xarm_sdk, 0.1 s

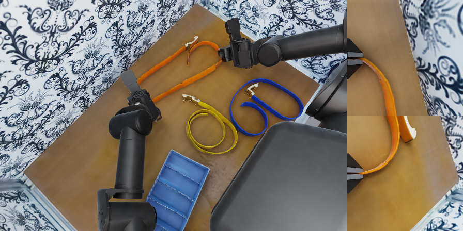R 369 -507 28, 54 -29 -79, -47 -88 0, 3. L 514 -98 28, 59 -19 -79, -31 -95 0, 4. Camera 176 51 840, 19 -22 -96, -76 -65 0
right.set_servo_cartesian([369.0, -506.6, 27.8, -180.0, -37.9, -27.9])
right.set_gripper_position(22)
left.set_servo_cartesian([514.2, -98.0, 27.9, -179.7, -38.0, -18.3])
left.set_gripper_position(33)

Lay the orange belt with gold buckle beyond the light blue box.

right.set_servo_cartesian([375.6, -503.6, 44.4, -180.2, -39.1, -26.6])
right.set_gripper_position(0)
left.set_servo_cartesian([513.1, -95.8, 50.8, -180.1, -40.2, -17.5])
left.set_gripper_position(0)
